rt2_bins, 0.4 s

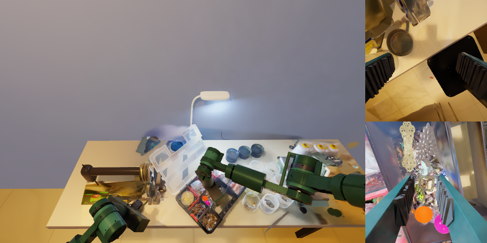R 408 -137 58, 14 -23 -96, -87 -49 -1, 27. L 287 189 117, 22 -13 -97, -50 -86 0, 80. Base. Camera 58 -1 899, 71 1 -71, 1 -100 -1

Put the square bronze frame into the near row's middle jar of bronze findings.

0 128 129 126 129 128 127 171 128 128 128 128 128 128 0 128 128 128
